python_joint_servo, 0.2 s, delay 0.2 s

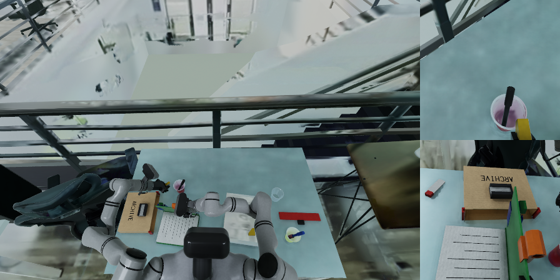R joints 75 108 -117 -99 -124 -84 183, 291 126 192, 21 48 -85, 98 -10 18, 3. L joints -28 -79 86 80 101 79 -142, 435 244 165, 38 -45 -81, -76 -64 0, 13. Camera -72 -48 1233, 62 4 -78, 2 -100 -3
right.servo_j([1.306, 1.877, -2.049, -1.736, -2.171, -1.466, 3.198])
right.gripper.move(0.003)
left.servo_j([-0.485, -1.376, 1.505, 1.402, 1.770, 1.384, -2.482])
left.gripper.move(0.013)

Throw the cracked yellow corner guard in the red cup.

right.servo_j([1.306, 1.877, -2.049, -1.735, -2.170, -1.466, 3.198])
right.gripper.move(0.000)
left.servo_j([-0.547, -1.457, 1.557, 1.311, 1.836, 1.319, -2.463])
left.gripper.move(0.000)
